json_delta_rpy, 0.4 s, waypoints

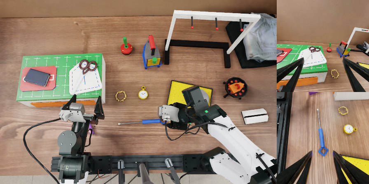R 180 -81 85, 7 59 -80, 100 -8 3, 49. L 241 224 196, 99 -13 -6, -12 -98 13, 95. Camera 25 35 903, 32 0 -95, -2 -100 0

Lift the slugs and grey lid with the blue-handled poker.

{"right": {"position": {"x": 3.6, "y": 23.3, "z": -7.8}, "rotation": {"roll": -3.0, "pitch": 1.8, "yaw": 6.8}, "grip": 0.51}}
